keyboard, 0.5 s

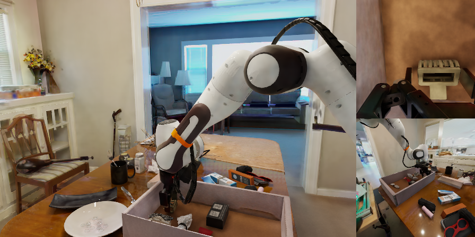R -29 515 863, 4 99 9, -37 10 -92, 68. Camera 539, 0 19 98, 100 1 0

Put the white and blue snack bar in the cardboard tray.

> r12 s1 x1
